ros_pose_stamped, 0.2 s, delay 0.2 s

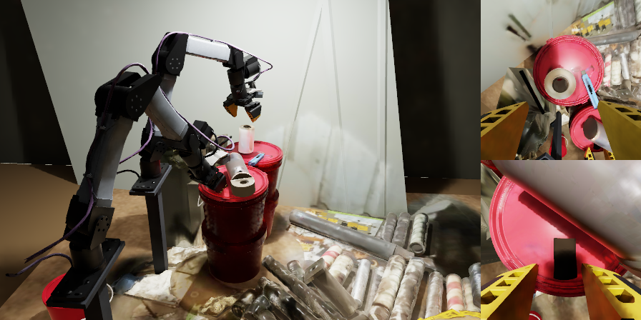R 210 206 10, 32 45 -83, 79 -61 -3, 55. L 287 516 152, 17 20 -97, 77 -64 1, 93. Camera 385 -867 562, -7 92 -39, 100 8 0
right_pose: {position: {x: 0.2104, y: 0.2062, z: 0.0098}, orientation: {x: -0.861, y: -0.418, z: -0.252, w: 0.142}}
right_gripper: {position: 0.0553}
left_pose: {position: {x: 0.2871, y: 0.5165, z: 0.1521}, orientation: {x: -0.898, y: -0.419, z: -0.121, w: 0.053}}
left_gripper: {position: 0.0930}

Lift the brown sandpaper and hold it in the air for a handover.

right_pose: {position: {x: 0.2128, y: 0.2016, z: -0.0001}, orientation: {x: -0.862, y: -0.423, z: -0.243, w: 0.139}}
right_gripper: {position: 0.0546}
